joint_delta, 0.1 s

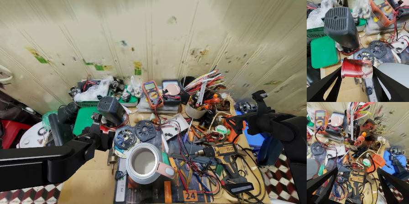R joints 18 26 -15 -118 -34 14 69, 411 -317 280, 55 16 -82, 26 -96 -1, 99. L joints 28 -56 -94 123 72 61 -4, 376 230 199, 58 -12 -81, -21 -98 0, 67. Torso joints 40. Base. Camera 219 27 730, 50 0 -86, -1 -100 0

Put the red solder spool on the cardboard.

L475489515500512499529459 B500500501
